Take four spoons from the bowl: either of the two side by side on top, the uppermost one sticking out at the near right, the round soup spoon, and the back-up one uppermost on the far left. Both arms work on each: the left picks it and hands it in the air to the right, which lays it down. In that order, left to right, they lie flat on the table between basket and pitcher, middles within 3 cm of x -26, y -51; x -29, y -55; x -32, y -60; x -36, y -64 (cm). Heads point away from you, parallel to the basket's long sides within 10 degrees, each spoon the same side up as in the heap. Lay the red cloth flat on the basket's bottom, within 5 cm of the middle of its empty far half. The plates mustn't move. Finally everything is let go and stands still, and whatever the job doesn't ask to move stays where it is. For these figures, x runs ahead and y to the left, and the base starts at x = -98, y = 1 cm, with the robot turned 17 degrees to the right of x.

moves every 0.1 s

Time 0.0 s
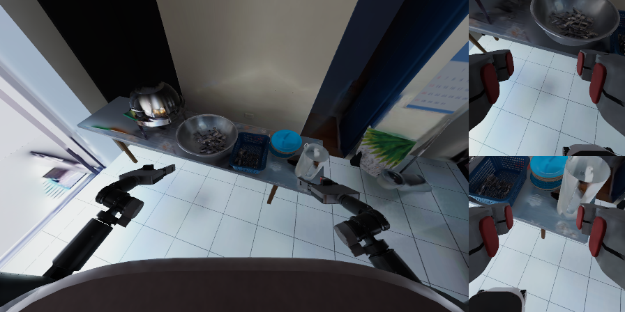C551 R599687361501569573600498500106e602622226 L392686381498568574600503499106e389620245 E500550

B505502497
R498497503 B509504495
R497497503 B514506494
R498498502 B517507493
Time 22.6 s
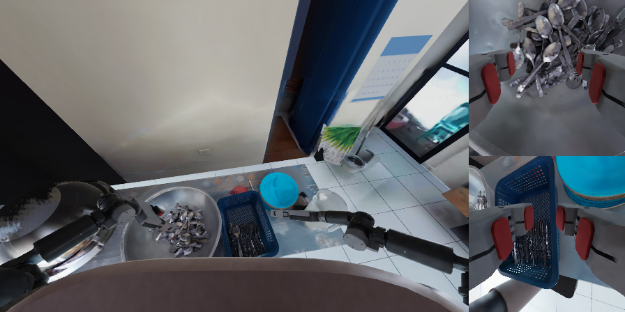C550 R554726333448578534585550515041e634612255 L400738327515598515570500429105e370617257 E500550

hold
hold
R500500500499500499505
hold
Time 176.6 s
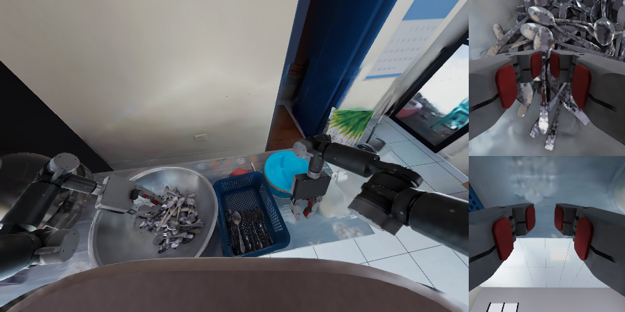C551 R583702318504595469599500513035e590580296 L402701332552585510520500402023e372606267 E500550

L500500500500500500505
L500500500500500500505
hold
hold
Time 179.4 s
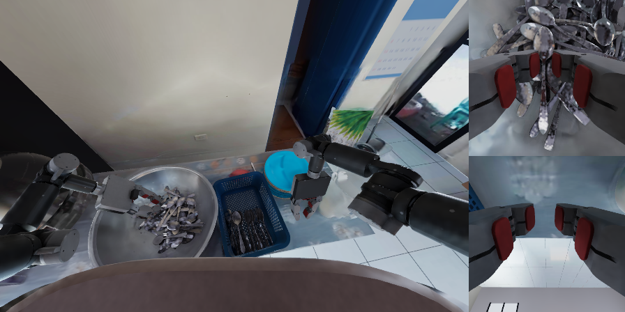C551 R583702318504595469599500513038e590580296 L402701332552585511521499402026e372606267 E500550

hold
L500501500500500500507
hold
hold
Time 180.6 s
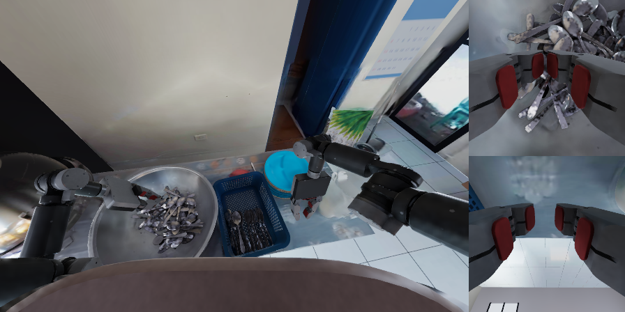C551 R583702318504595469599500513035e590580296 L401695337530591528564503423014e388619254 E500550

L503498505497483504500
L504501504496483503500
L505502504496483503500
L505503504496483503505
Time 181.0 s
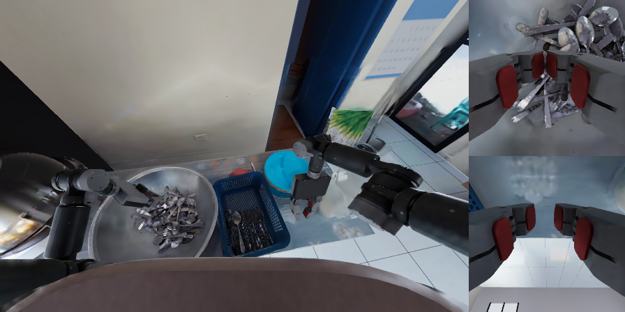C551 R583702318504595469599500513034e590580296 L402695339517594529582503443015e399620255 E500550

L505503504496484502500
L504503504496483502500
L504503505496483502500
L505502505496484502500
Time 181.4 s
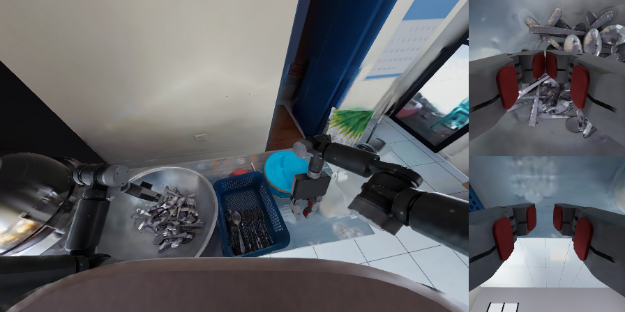C551 R583702318504595469599500513034e590580296 L403697341506596526594503466013e408618259 E500550

L504501503497491502500
L503502502498492501500
L501502503497489502505
L503502503497490502500e502496510
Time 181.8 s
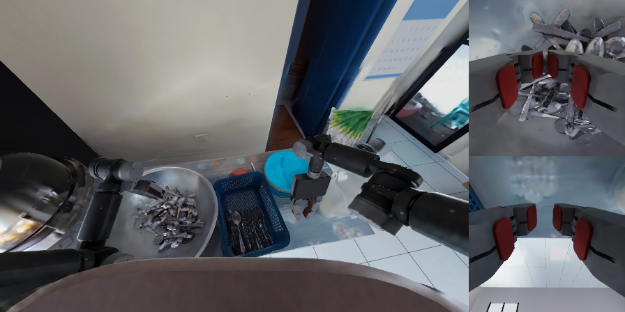C551 R583702318504595469599500513035e590580296 L404697342500597522598504481016e413616263 E500550

L503501504498490501500e499496509
L501502503497491502500
L501502502497491502500
L502501502498492501500
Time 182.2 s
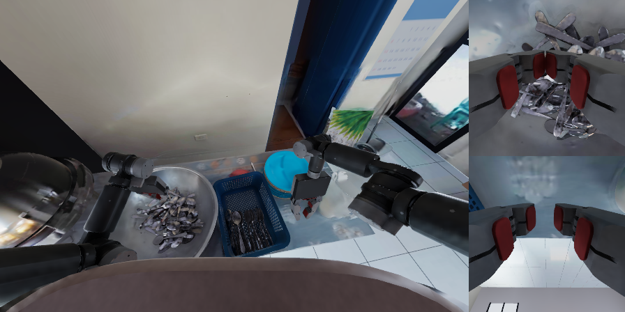C551 R583702318504595469599500513037e590580296 L405698342495598518600506495013e413614267 E500550

L501501503499493501500
L501501503498493501500e496497508
L502502502498492501500e495496510
L500501503498492502500
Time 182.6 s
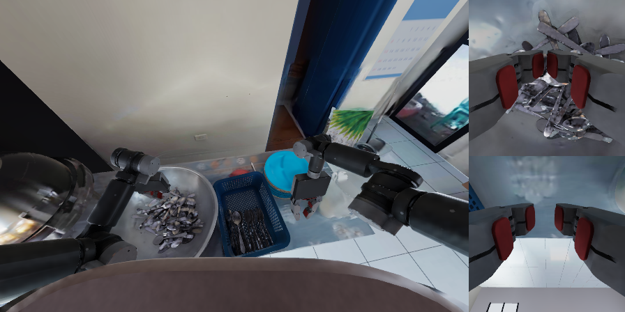C551 R583702318504595469599500513037e590580296 L405698343492599515600507505015e413612270 E500550

L501501502498495501500
L501500503499495501500
L501502502498493501500
L502502502498492501500e496493511
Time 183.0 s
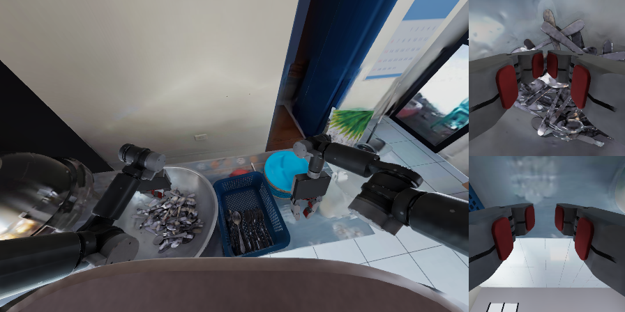C551 R583702318504595469599500513038e590580296 L406699344488599510598510516016e414609274 E500550

L501501502498492501500e495493511
L499501502499495501500
L500500502
hold
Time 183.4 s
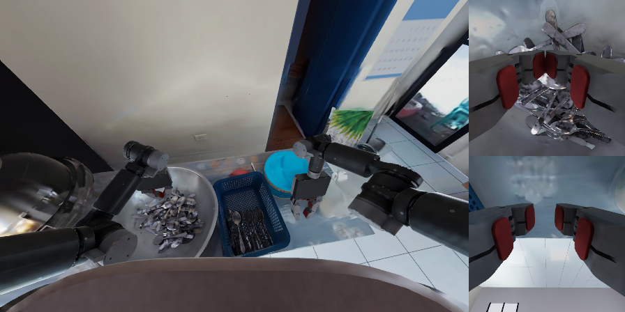C551 R583702318504595469599500513036e590580296 L406699344487599508597511522013e413607276 E500550

hold
hold
hold
hold
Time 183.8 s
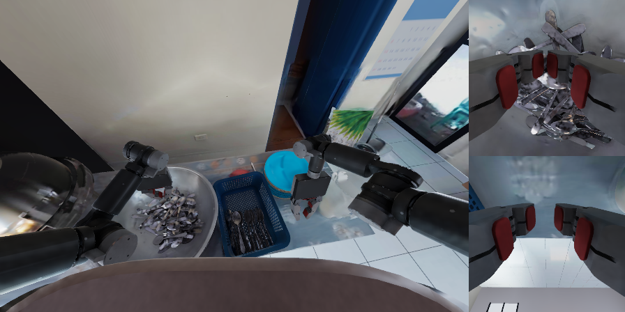C551 R583702318504595469599500513034e590580296 L406699344487599508597511522015e413607276 E500550

hold
hold
hold
L500501500500500500505
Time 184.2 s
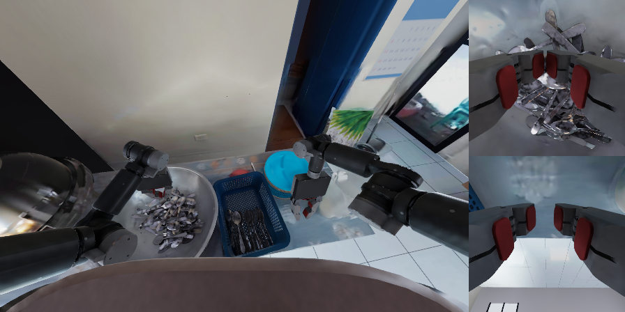C551 R583702318504595469599500513034e590580296 L406699344487599508597511522015e413607276 E500550

hold
hold
hold
hold
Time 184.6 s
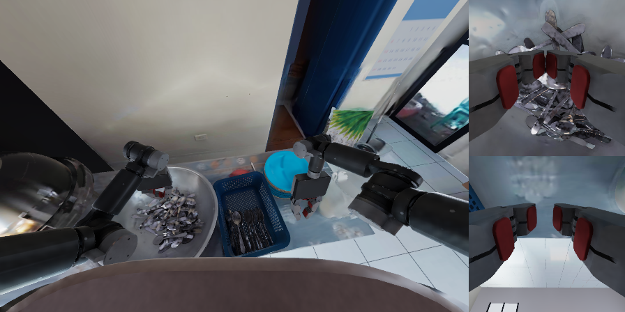C551 R583702318504595469599500513035e590580296 L406699344487599508597511522013e413607276 E500550

hold
hold
L500500500500500500505
hold
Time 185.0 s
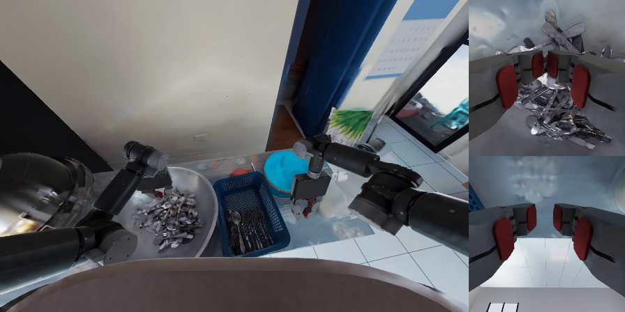C551 R583702318504595469599500513035e590580296 L406699344487599508597511522016e413607276 E500550

hold
hold
hold
hold
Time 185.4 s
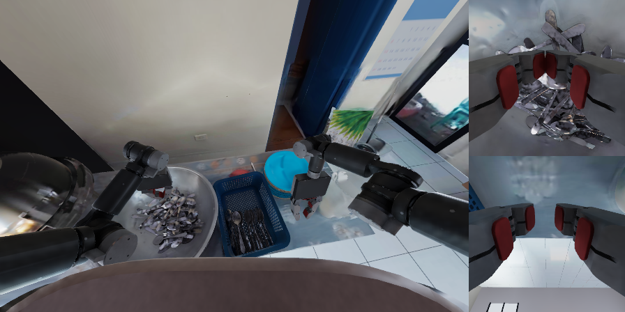C551 R583702318504595469599500513038e590580296 L406699344487599508597511522012e413607276 E500550

L500501500500500501505
hold
hold
hold
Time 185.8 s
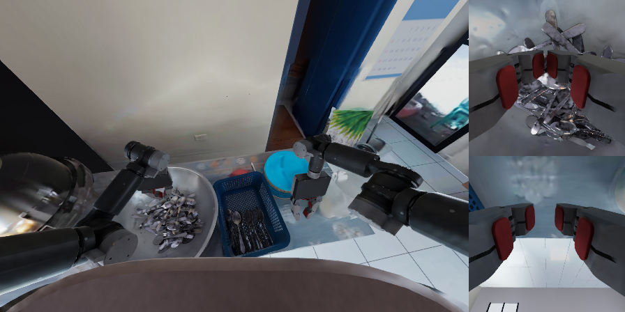C551 R583702318504595469599500513038e590580296 L406699344486599508597511522015e414607276 E500550

hold
hold
hold
hold
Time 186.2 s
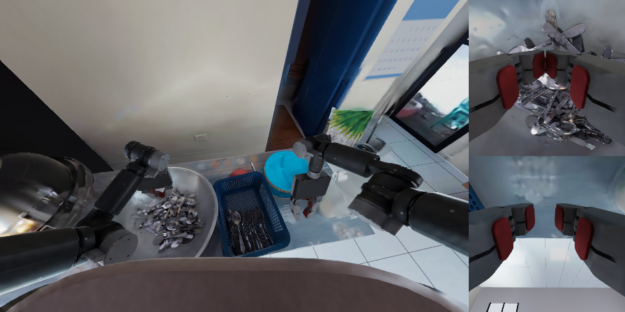C551 R583702318504595469599500513038e590580296 L406699344486599508597511522014e414607276 E500550

hold
hold
hold
hold
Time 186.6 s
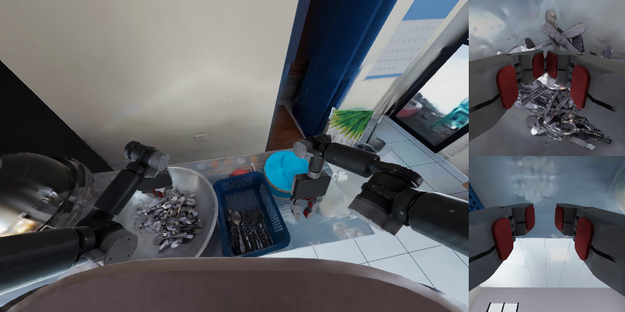C551 R583702318504595469599500513038e590580296 L406699344486599508597511522014e414607276 E500550

hold
hold
hold
hold
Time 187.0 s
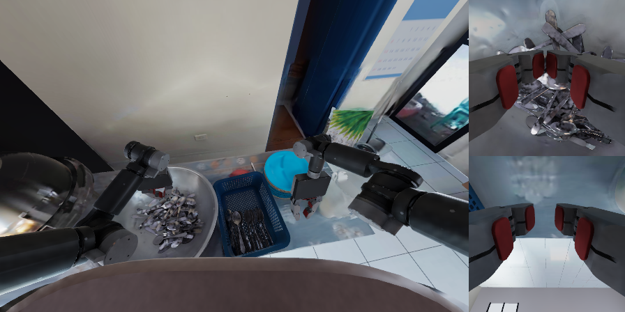C551 R583702318504595469599500513036e590580296 L406699344486599508597511522015e414607276 E500550

hold
hold
hold
hold
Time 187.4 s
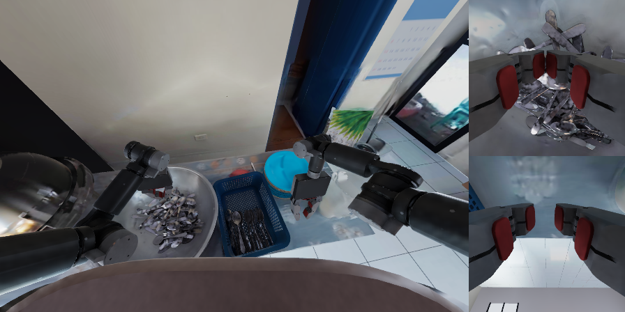C551 R583702318504595469599500513035e590580296 L406699344486599508597511522013e414607276 E500550

hold
hold
L500500500500500500505
hold
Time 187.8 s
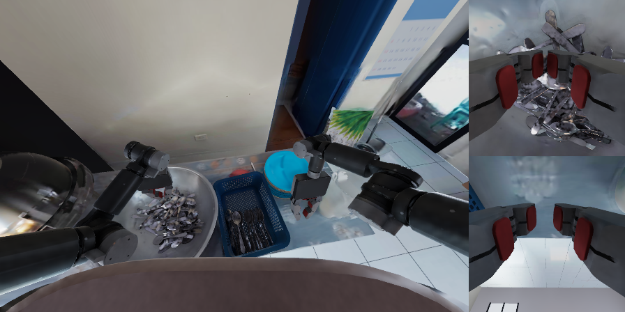C551 R583702318504595469599500513034e590580296 L406699344486599508597511522016e414607276 E500550

hold
hold
hold
hold
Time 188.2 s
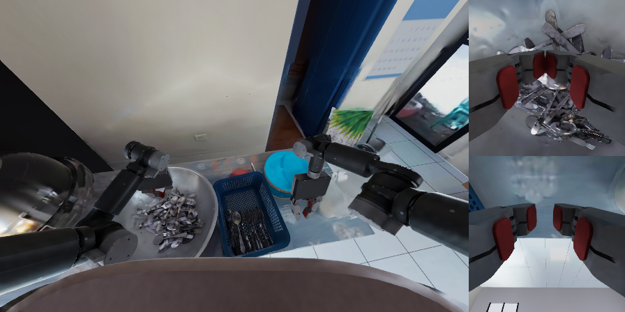C551 R583702318504595469599500513035e590580296 L406699344486599508597511522013e414607276 E500550

hold
hold
hold
hold
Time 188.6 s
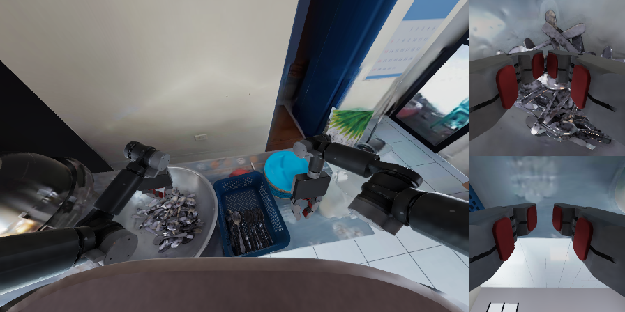C551 R583702318504595469599500513035e590580296 L406699344486599508597511522015e414607276 E500550

hold
hold
hold
hold
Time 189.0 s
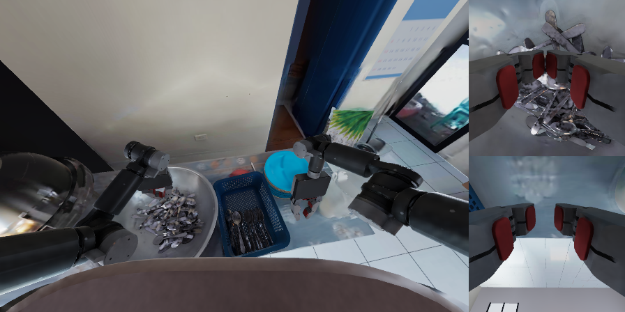C551 R583702318504595469599500513037e590580296 L406699344486599508597511522015e414607276 E500550

hold
hold
hold
hold
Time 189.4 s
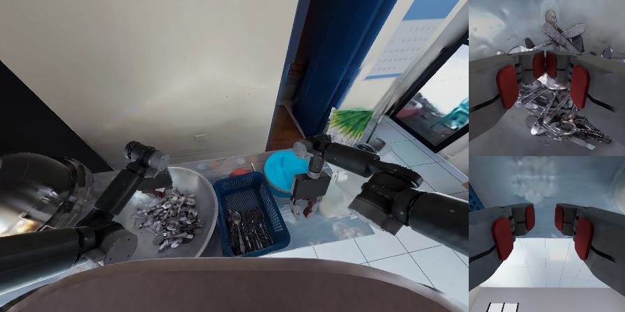C551 R583702318504595469599500513038e590580296 L406699344486599508597511522013e414607276 E500550

hold
hold
hold
L499502500
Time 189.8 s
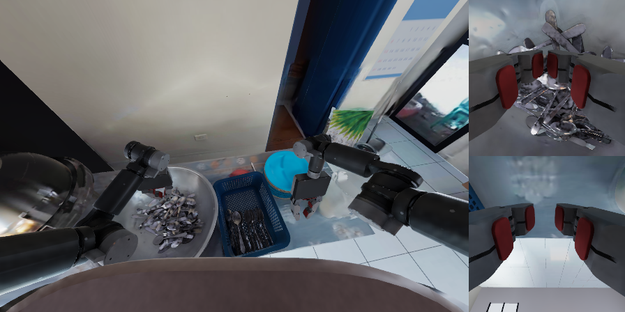C551 R583702318504595469599500513038e590580296 L406699344486599509597511522016e414607276 E500550

L500503500
L500503499
L500503499
L500503500e493500503
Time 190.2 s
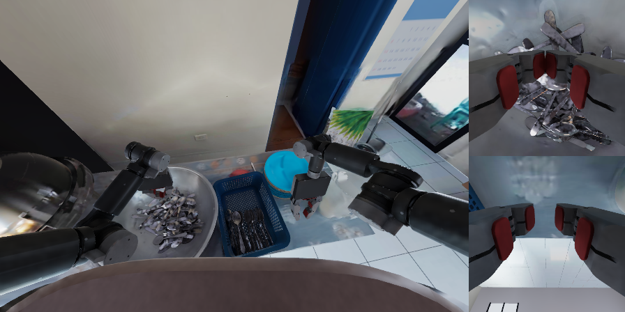C551 R583702318504595469599500513037e590580296 L406700345487599509597511522013e414607276 E500550

L499503500499500500505e492500503
L498502500
L499502500
L500502500
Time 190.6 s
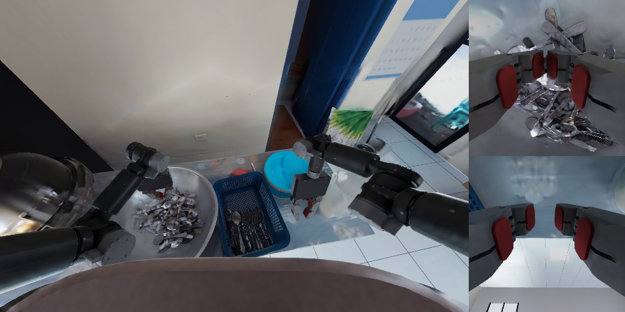C551 R583702318504595469599500513038e590580296 L406701344486599508597512522015e412607277 E500550

L500503500
L500503500
L499503500
L500503500
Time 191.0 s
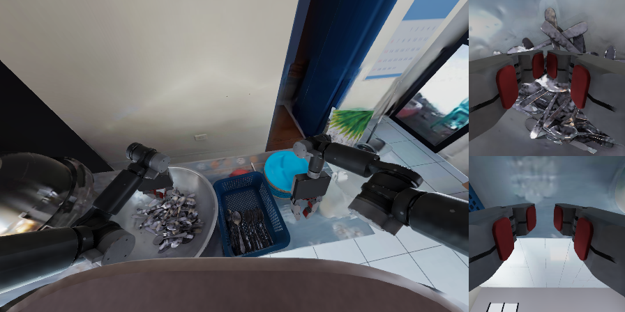C551 R583702318504595469599500513034e590580296 L406702345486599508597512522016e411607277 E500550

L500503500
L500503500e493502500
L500502499e493502500
L498502499
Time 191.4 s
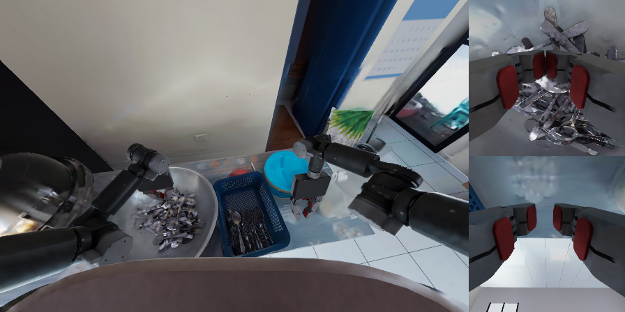C551 R583702318504595469599500513034e590580296 L406702345486599508597512522013e410607277 E500550

L499503500
L499503500
L500503500
L500503500
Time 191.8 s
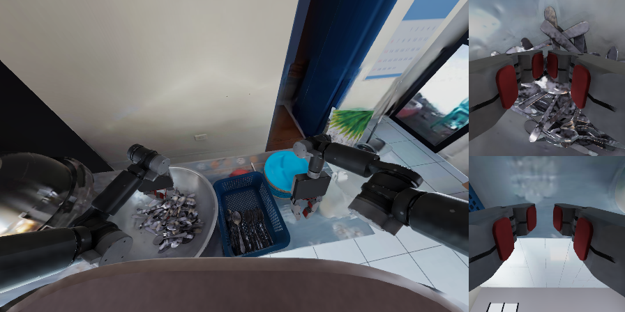C551 R583702318504595469599500513033e590580296 L406703345486599508597512522016e410607277 E500550

L500503499
L500503499
L499502500
L499502499
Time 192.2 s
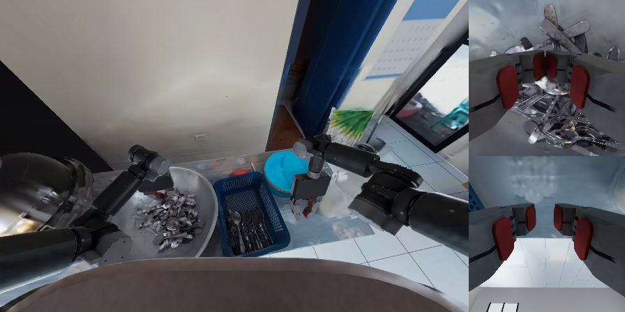C551 R583702318504595469599500513037e590580296 L405704344486599508597512522013e410607277 E500550

L500501498
L501501497
L500501498
L500501498
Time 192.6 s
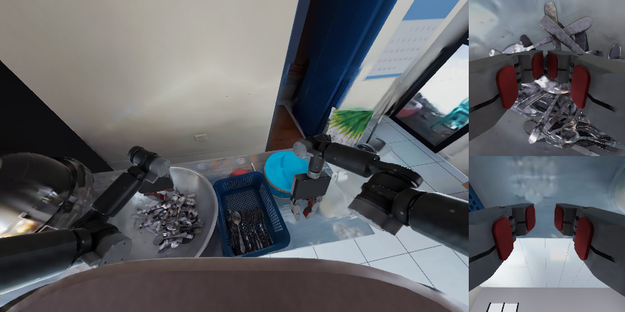C551 R583702318504595469599500513038e590580296 L406705344486599508597511522015e410608276 E500550

L500501497
L500501498
L500501498
L500501498
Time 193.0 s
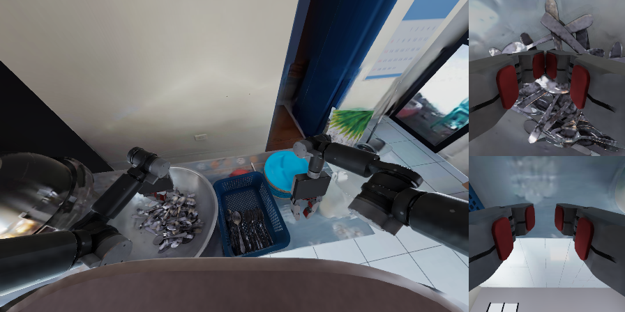C551 R583702318504595469599500513038e590580296 L406705343486599508597511522014e410609275 E500550

L501501498
L500500497
L500500497e495503499
L501501497e495502499
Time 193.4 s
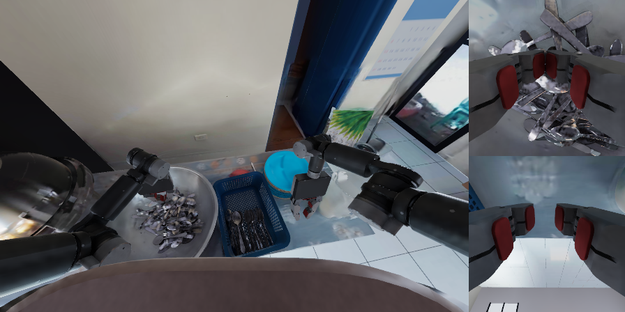C551 R583702318504595469599500513037e590580296 L406705342486599508597512522013e409609275 E500550

L499501497
hold
L500500498
L500500498
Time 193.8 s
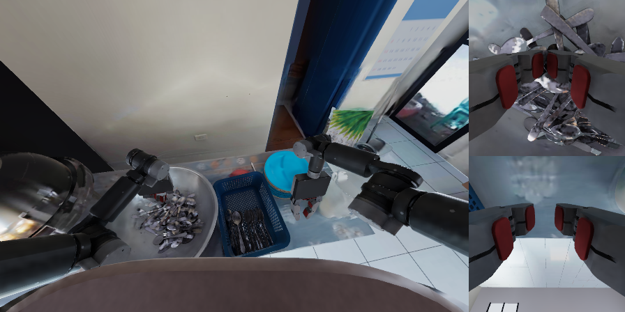C551 R583702318504595469599500513035e590580296 L406705341487599508597511522016e409610274 E500550

L500501497
L500501497
L500501497
L500500498
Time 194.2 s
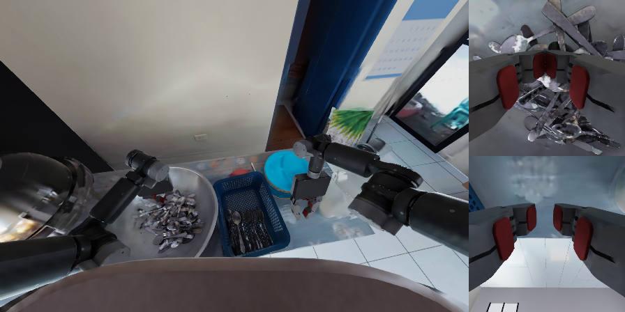C551 R583702318504595469599500513034e590580296 L406705340486599508597511522014e409611273 E500550

L500501497
L501501498
L501500498
L500500498
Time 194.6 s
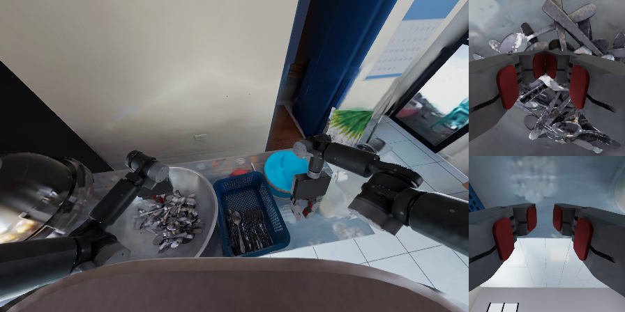C551 R583702318504595469599500513032e590580296 L406705339486599508597512522013e409611272 E500550

L500501498
L501501497
L500501497
L500500497
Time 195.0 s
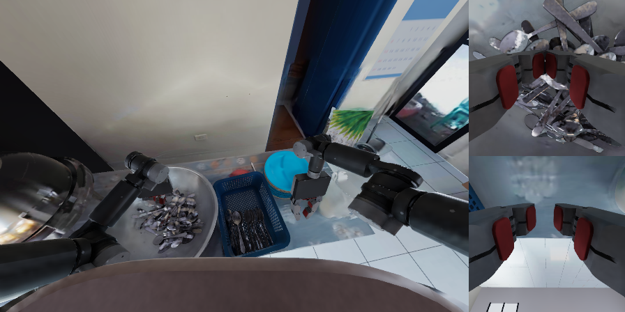C551 R583702318504595469599500513036e590580296 L406705338486599508597512522014e409612271 E500550

L500500498
L501501498
L501501498
L500501498
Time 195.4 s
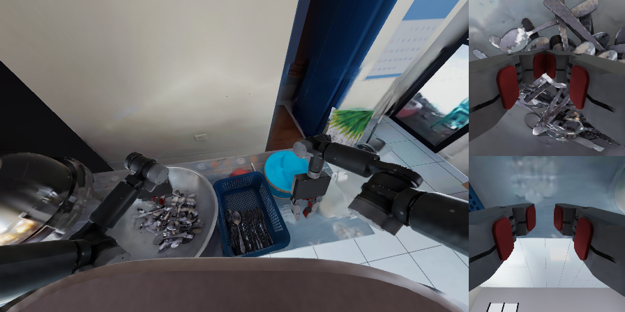C551 R583702318504595469599500513037e590580296 L406705337486599508597512522014e409613270 E500550

L500500497
L500500497
L500501497
L500501498
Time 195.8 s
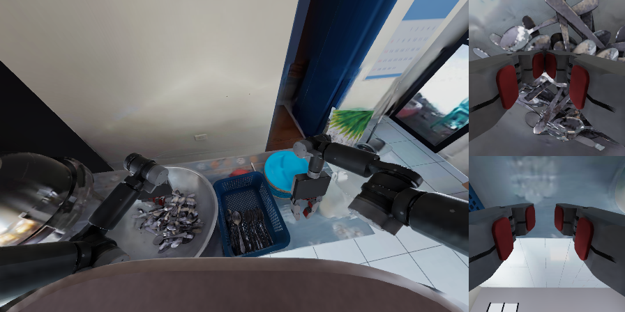C551 R583702318504595469599500513038e590580296 L406705336486599508597512523015e409613269 E500550

L501501497
L500500498
L500501498
L500501497
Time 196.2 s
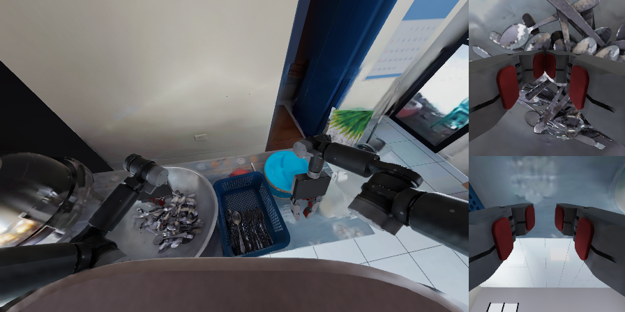C551 R583702318504595469599500513038e590580296 L406705335486599508597512522014e409614269 E500550

L500500497
L501500498
L501501498
L500501497
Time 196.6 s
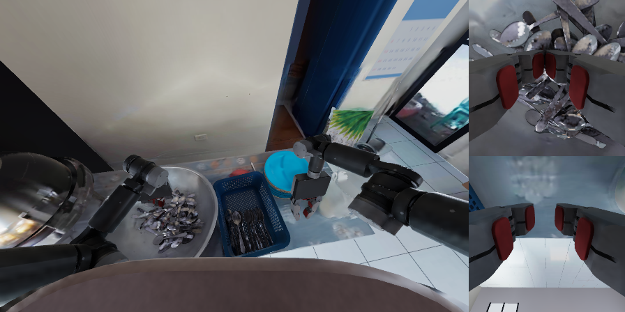C551 R583702318504595469599500513038e590580296 L406704335486599508597512522015e409614268 E500550

L500500497
L500501498
hold
hold
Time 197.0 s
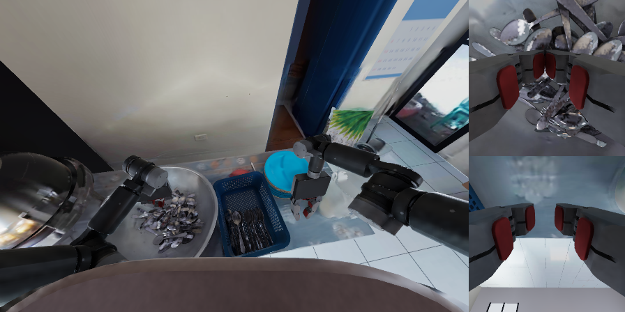C551 R583702318504595469599500513035e590580296 L406704334486599508597512523014e409615267 E500550

hold
hold
hold
hold
